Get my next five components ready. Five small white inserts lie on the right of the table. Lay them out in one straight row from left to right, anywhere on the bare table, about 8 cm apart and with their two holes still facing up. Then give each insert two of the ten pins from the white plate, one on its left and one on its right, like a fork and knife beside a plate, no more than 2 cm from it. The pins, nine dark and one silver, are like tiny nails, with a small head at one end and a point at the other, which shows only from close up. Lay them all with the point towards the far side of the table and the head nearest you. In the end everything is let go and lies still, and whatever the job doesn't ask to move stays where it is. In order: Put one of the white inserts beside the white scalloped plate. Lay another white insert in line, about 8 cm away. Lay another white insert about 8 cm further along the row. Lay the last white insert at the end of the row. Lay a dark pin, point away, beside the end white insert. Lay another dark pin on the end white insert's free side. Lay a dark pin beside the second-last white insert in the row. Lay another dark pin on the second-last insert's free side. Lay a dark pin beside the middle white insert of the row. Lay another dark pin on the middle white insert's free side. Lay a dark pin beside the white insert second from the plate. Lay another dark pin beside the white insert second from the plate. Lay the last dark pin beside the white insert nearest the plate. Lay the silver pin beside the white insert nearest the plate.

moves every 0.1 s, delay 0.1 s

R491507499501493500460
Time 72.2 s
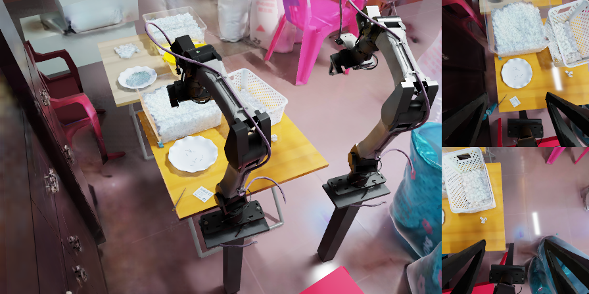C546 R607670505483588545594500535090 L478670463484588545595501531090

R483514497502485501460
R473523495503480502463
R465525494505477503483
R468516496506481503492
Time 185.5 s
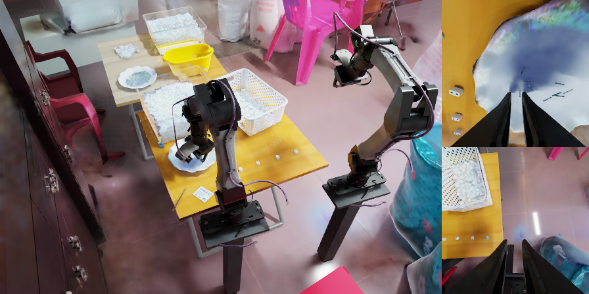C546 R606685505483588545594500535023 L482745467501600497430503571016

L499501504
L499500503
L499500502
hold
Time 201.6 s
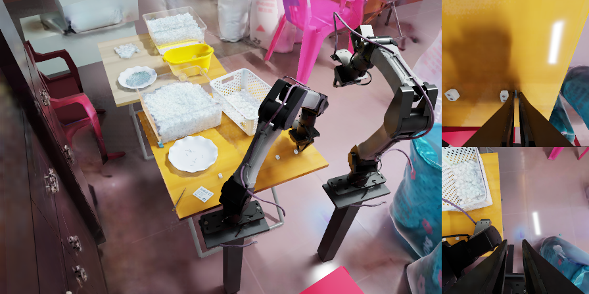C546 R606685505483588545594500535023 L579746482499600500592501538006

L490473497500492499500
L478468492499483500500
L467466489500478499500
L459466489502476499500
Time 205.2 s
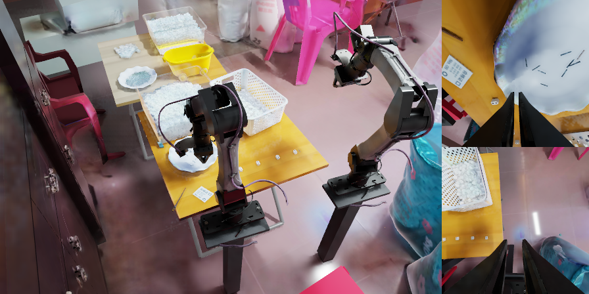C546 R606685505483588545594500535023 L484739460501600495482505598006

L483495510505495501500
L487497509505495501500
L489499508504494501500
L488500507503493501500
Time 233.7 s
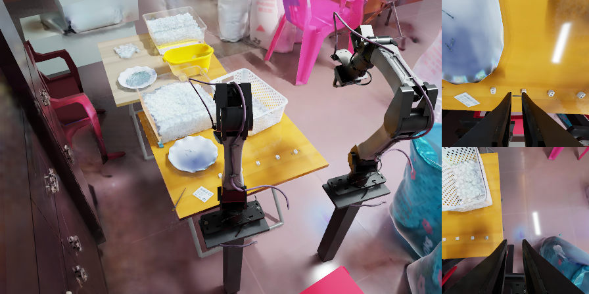C546 R606685505483588545594500535023 L511733466503600493591501541015

L530498489497526499500
L530498492497526499500
L531498494497526499500
L531498498497526500500
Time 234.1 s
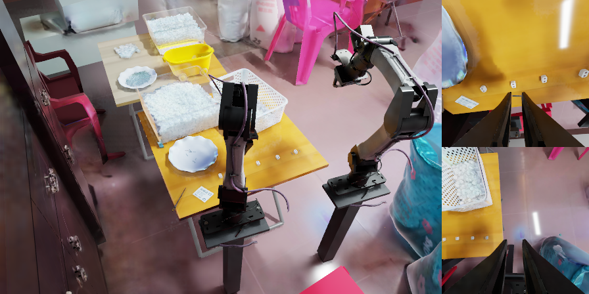C546 R606685505483588545594500535023 L521733464501599490599501516015

L531500500497526500500
L530503501496526501500
L529504500495526501500
L529504502495526502500
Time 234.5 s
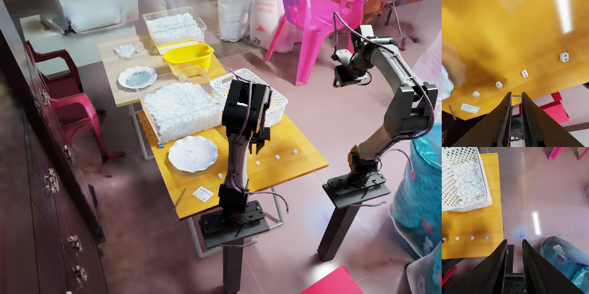C546 R606685505483588545594500535023 L533732464499599489599500489015

L528505504495526502500
L527506505495526502500
L525506506496526503500
L524507507496527503500
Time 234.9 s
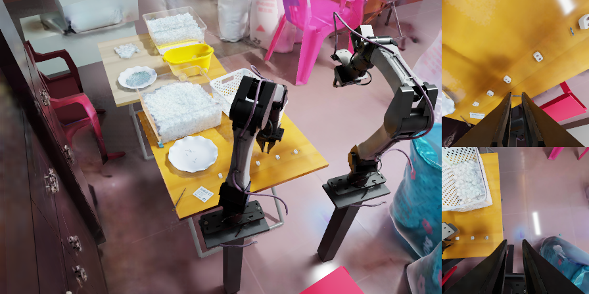C546 R606685505483588545594500535023 L543733467496599487593499464015

L523507507496527504500
L520508508496527504500
L518509508496527505500
L515510507496528505500
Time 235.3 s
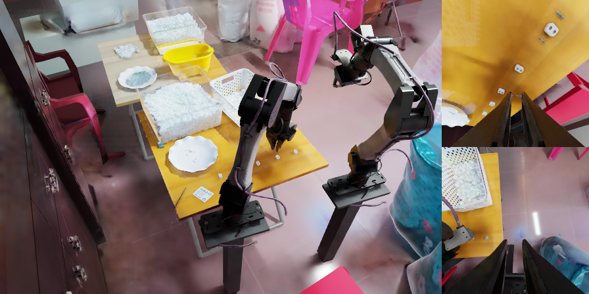C546 R606685505483588545594500535023 L553734470492599488581499441015

L513511507496528505500
L510512506496528505500
L509513507496528505500
L506515505496529505500
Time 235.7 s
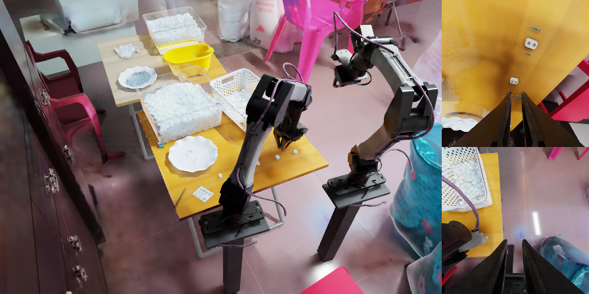C546 R606685505483588545594500535023 L559736474487599489563500422015

L504517504497529505500
L500519501497521505500
L499519501498514503500
L499518502499507502500
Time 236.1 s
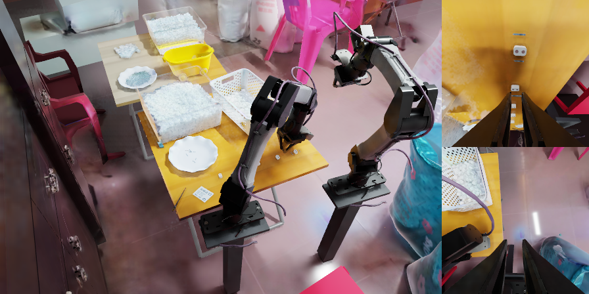C546 R606685505483588545594500535023 L561739474482598491543499410015

L497517501499504502500
L495518499499503502500
L493520498498502503500
L493520497498501503500
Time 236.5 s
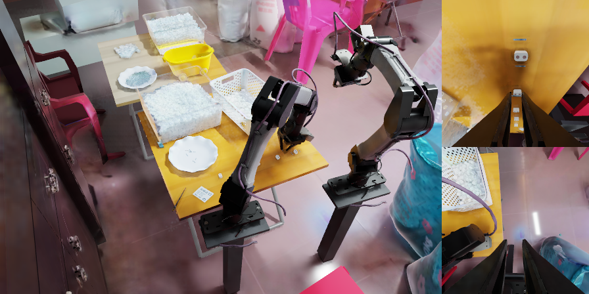C546 R606685505483588545594500535023 L561741475482598492540500408015

L494519498498501503500
L494517497498501502500
L495514497498501502500
L495512497498501502500
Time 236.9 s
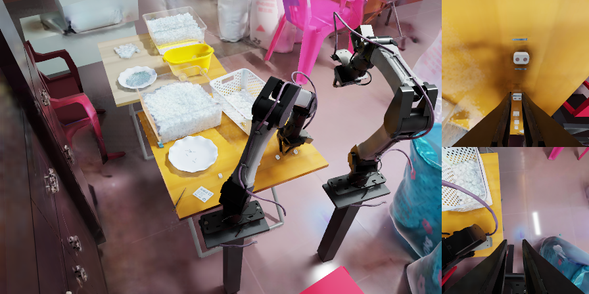C546 R606685505483588545594500535023 L561744475482598492539500408015

L495511498498501502500
L495511497498501503500
L495511497498501503500
L495510497498501503500
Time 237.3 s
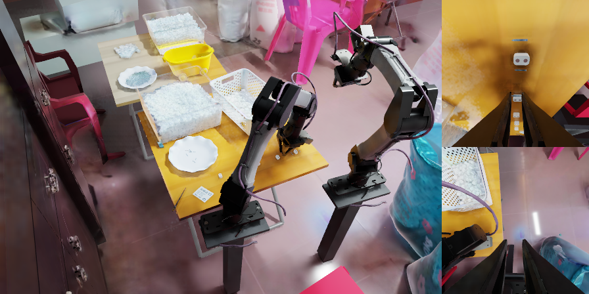C546 R606685505483588545594500535023 L561745475481598492539500408015

L496506498
L498502499
hold
hold
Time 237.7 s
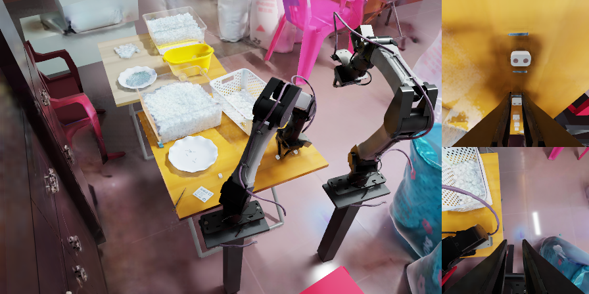C546 R606685505483588545594500535023 L560747474479597491538500408015

hold
L502495503501500498506
L504491506502500497506
L506485508503500497500
L508480510504500496500
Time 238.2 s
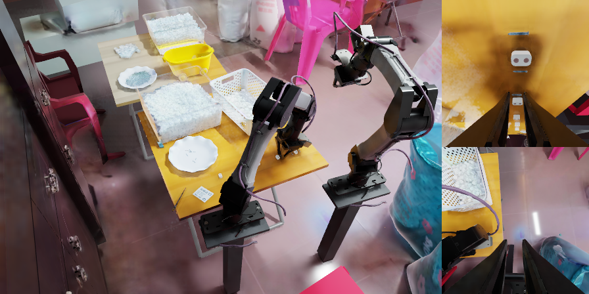C546 R606685505483588545594500535023 L559747475479597491538500408020

L506479507503500497500
L503479502501500498500
L490476497500499499500
L479472496500498498500
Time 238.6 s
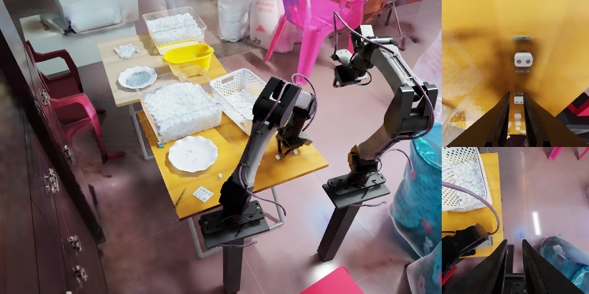C546 R606685505483588545594500535023 L560745475479597491538500407020

L467471497501497496500
L459473498502497495500
L467479500502499495500
L470484503503500495505
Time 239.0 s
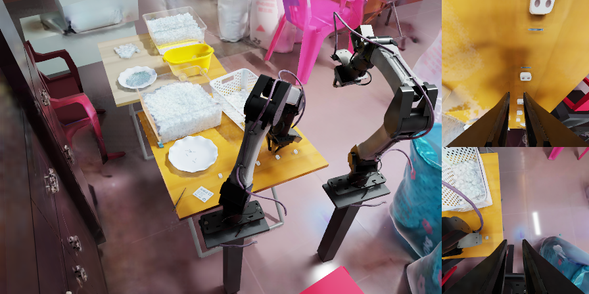C546 R606685505483588545594500535023 L548740474480597489542498409020

L471487505504501495506
L466487504505501495500
L462486506505500494500
L461486507506501494500
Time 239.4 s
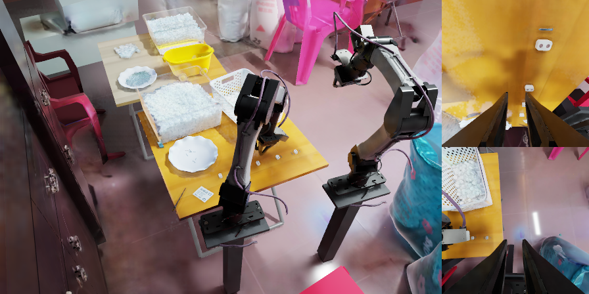C546 R606685505483588545594500535023 L535739473482598488544497410026

L462487508506501494500
L463489507506502495500
L463490507506502495500
L463490507506502495500
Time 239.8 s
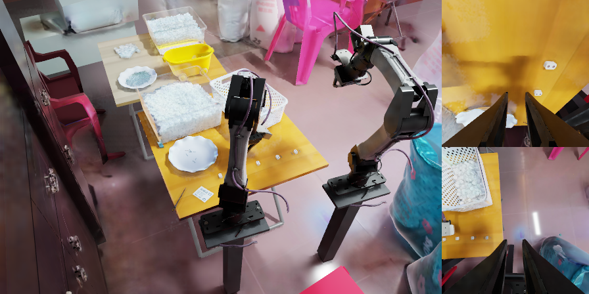C546 R606685505483588545594500535023 L521738473486598489547497412026

L462491506506502495500
L462491507506502495500
L463491507506502495500
L463492507506503495500
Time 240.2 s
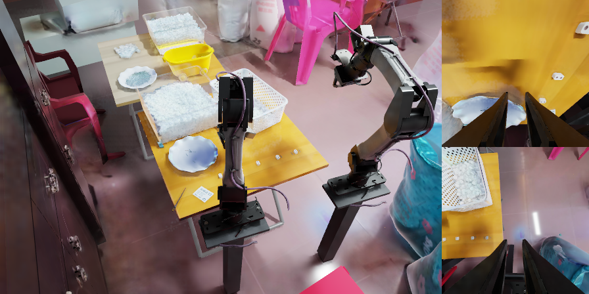C546 R606685505483588545594500535023 L506738474488599490549497413026

L463492507506503495500
L463493506506503495500
L463494507507503495500
L463495509507502495500
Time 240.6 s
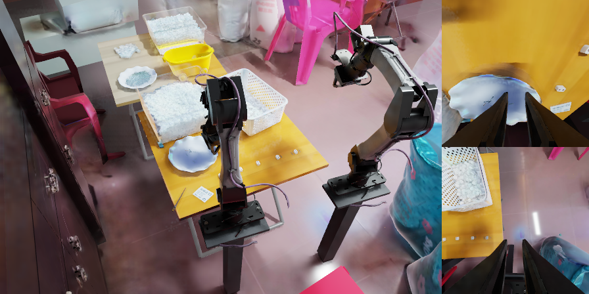C546 R606685505483588545594500535023 L491739473492599491550497414026

L464496510506502495500
L467497512506502495500
L472499513506503495500
L478500511505503495500
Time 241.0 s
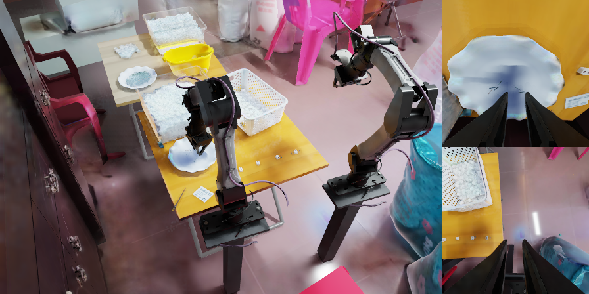C546 R606685505483588545594500535023 L478739473495600493552497415026

L483499511505503496500
L490498512505502497500
L493499511505502497500
L494500511505501497500
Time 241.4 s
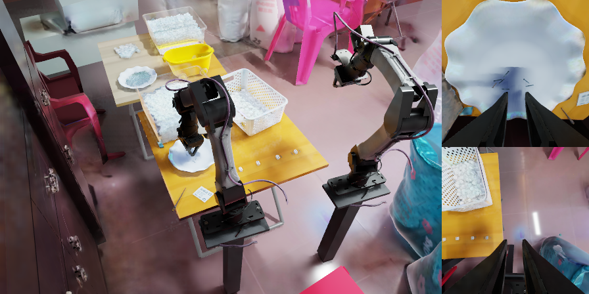C546 R606685505483588545594500535023 L472740473497600494551497414026

L492500511505500497500
L492500511505500497500
L492499512505500497500
L493499511505500497500
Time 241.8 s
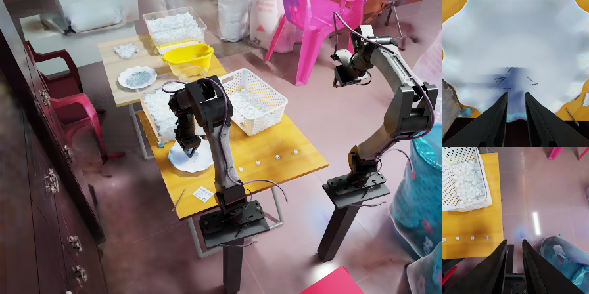C546 R606685505483588545594500535023 L470742473498600495551496414026

L493499511505500497500
L496498510505500498500
L498497511505500498500
L500496511505500498500
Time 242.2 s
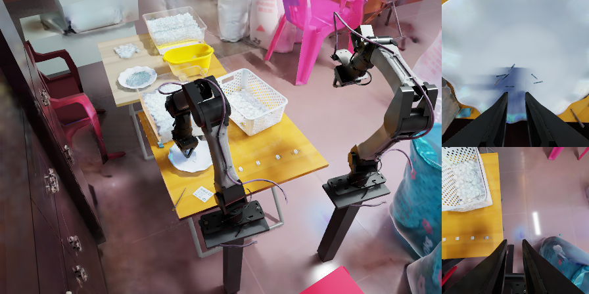C546 R606685505483588545594500535023 L468743473499600495551497414026

L501496510504500498500
L501496510504500498500
L500496509504500498500
L500496508503500499500
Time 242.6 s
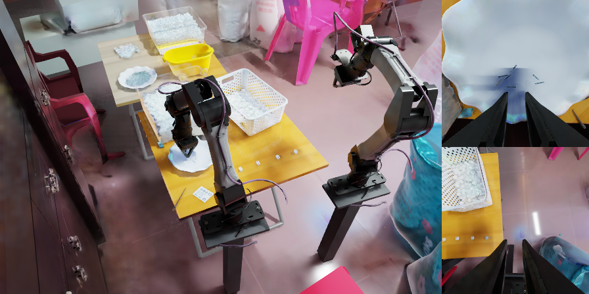C546 R606685505483588545594500535023 L468743474500600497551498414026

L500498505
L500499503
hold
hold
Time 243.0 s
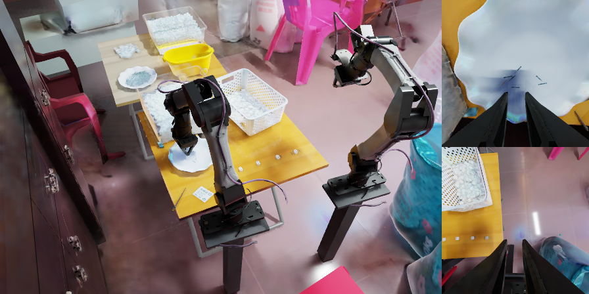C546 R606685505483588545594500535023 L468742476500600499551499414026

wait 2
L502502501500501500500
L503505502500503500500
L503505502
L503506501500503500500
L503507501500504500500
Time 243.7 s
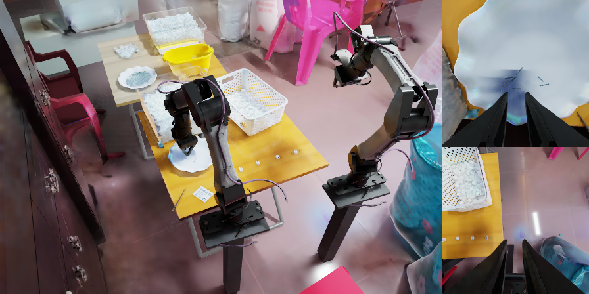C546 R606685505483588545594500535023 L467743476500600499550499414026

L503507500500504500500
L504507499499503499500
L504506498
L505505497
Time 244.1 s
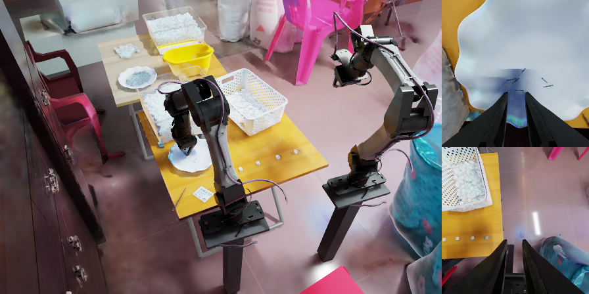C546 R606685505483588545594500535023 L467744477500600500549500413026

L504503497
L504502498
L504502498
L504502498
L504502497
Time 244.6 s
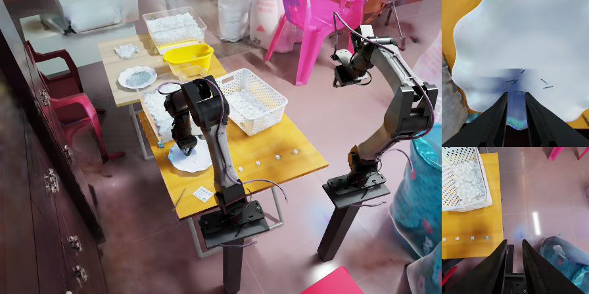C546 R606685505483588545594500535023 L467744477501600500548500412026

L503502497
L501501498
hold
hold
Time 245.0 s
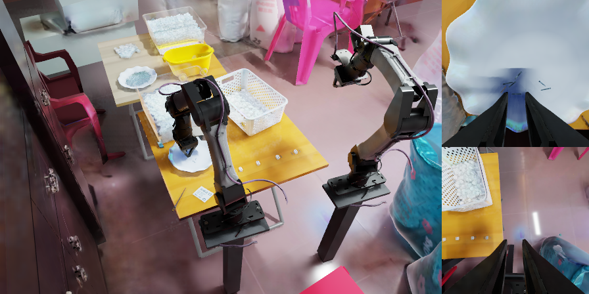C546 R606685505483588545594500535023 L468745476501600499547499412026

hold
L499500498
L498500496
L498501496
L498501498
L498500500
L498500500
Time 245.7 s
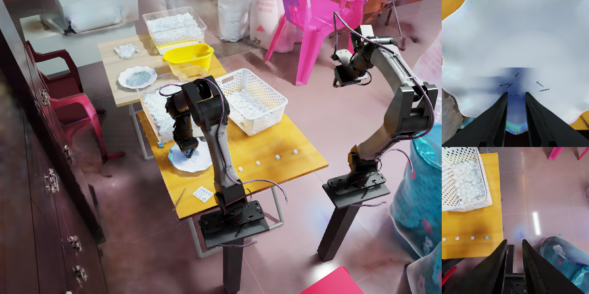C546 R606685505483588545594500535023 L468746475501600498547498412026

L498501500
L498502499
L498502499
L498503499
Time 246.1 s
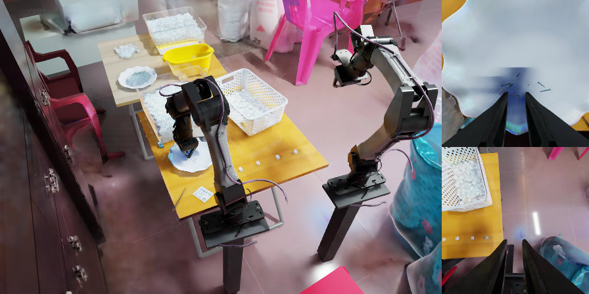C546 R606685505483588545594500535023 L468746476501600499547499412026

L498503499
L498503499
L499503498
L499503498
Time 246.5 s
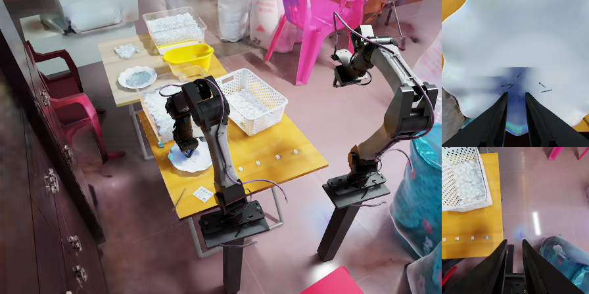C546 R606685505483588545594500535023 L468746476501600499547499411026

L499503498
L499502498
L499502498500498500488
L499502498500498500488
L500502497499499500493
L500502497
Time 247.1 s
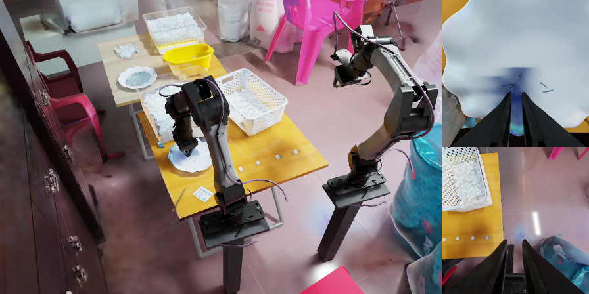C546 R606685505483588545594500535023 L468746476501600500547500412015

L500502497
L500502497
L498496501500499501500
L496490505502499502500
L494483508504499503500
L492476511505499503500
L494476508504499503500
L496476505502499502500
L498478503
L499478502501500501500
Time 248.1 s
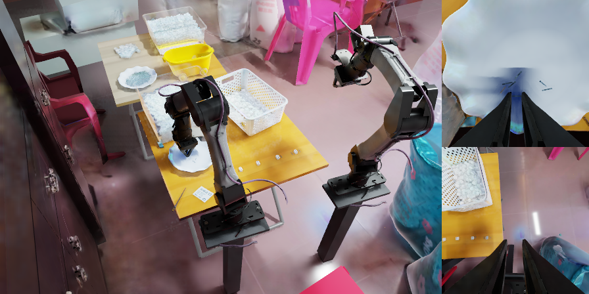C546 R606685505483588545594500535023 L468746476501600499547499412015

L499479501501500501500
L499479502
L497479505502499502500
L496479507503499503500
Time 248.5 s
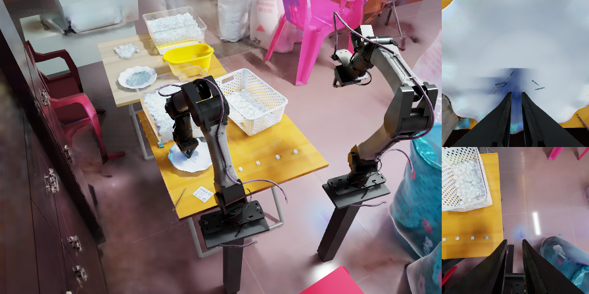C546 R606685505483588545594500535023 L469745474503600496547495412015

L496479508504499503500
L495480508504500503500
L495480509504500503500
L495482508504500503500
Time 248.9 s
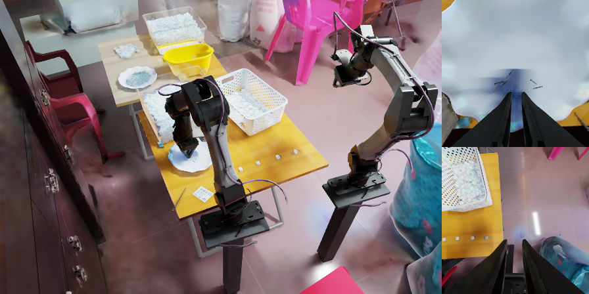C546 R606685505483588545594500535023 L469744474503600496547495412015

L497488505503500502500
L499495501
hold
hold
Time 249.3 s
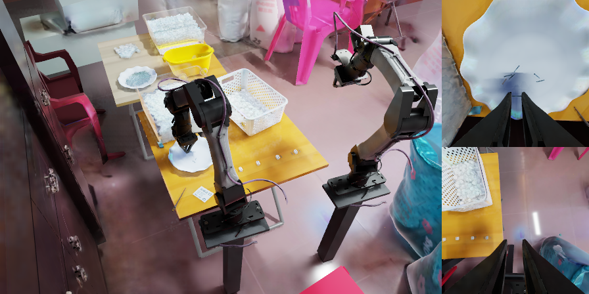C546 R606685505483588545594500535023 L468740476501600500547499412015

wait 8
L511497500500501499500
L521492501501502498500
L534490499501502497500
L546488496502502496500
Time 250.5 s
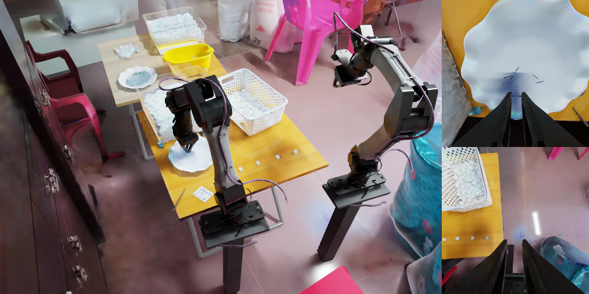C546 R606685505483588545594500535023 L470739476501600500547499412015

L544490493502501495500
L544493493501500494500
L545496494501499494500
L549497493501500494500
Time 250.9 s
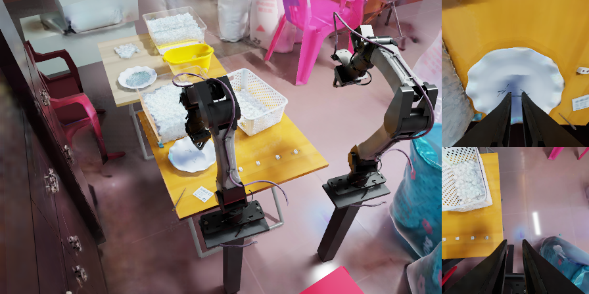C546 R606685505483588545594500535023 L482736476503600501544500410015

L538497494501500495500
L537496496502499495500
L539497496502498495500
L547499493502499495500
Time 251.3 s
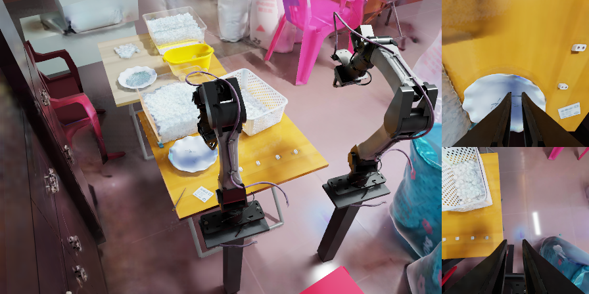C546 R606685505483588545594500535023 L494735475505600501543499410015

L538498496502499496500
L536499497503499496500
L537499498503498495500
L545500496502499495500
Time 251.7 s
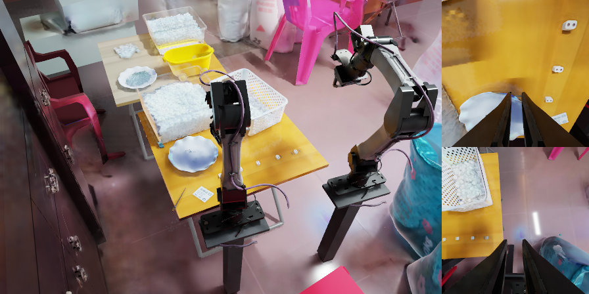C546 R606685505483588545594500535023 L505735474507600502541499409015

L536499497502499495500
L536500497502498495500
L537501497503498495500
L544501496503499495500
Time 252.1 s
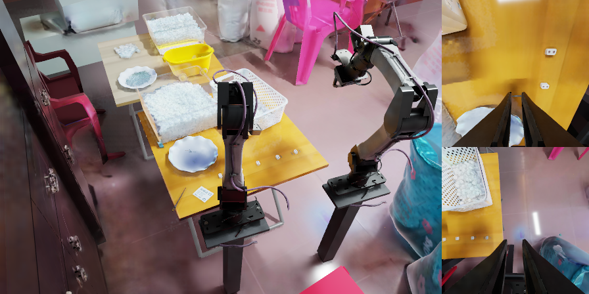C546 R606685505483588545594500535023 L517735473509600503541499409015

L536500497503499495500
L535501498502498495500
L537502498502498495500
L543503497502499495500
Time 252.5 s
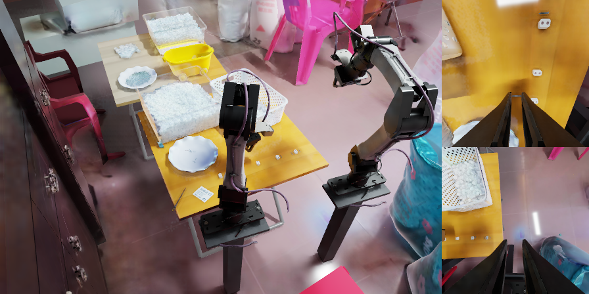C546 R606685505483588545594500535023 L528735473512599504540499408015

L549506496502500494500
L546508496502499494500
L537510497501498494500
L531515497500498494500
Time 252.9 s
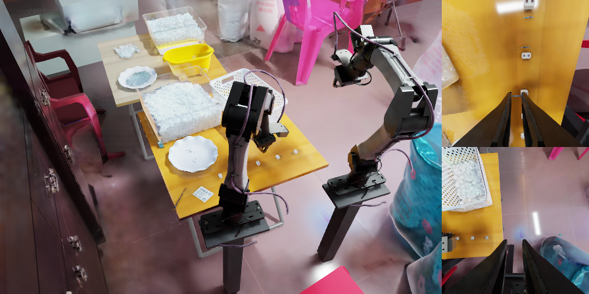C546 R606685505483588545594500535023 L542735472515599507537501407015

L525517497500499495500
L522518497500499495500
L516514497500500496500
L511515497499500497500
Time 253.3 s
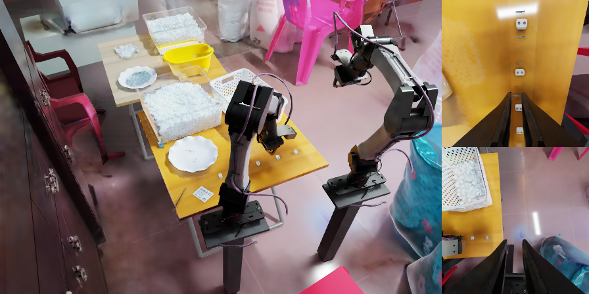C546 R606685505483588545594500535023 L549738471518598508538501407015

L506517498
L504518496
L504518495
L505516496
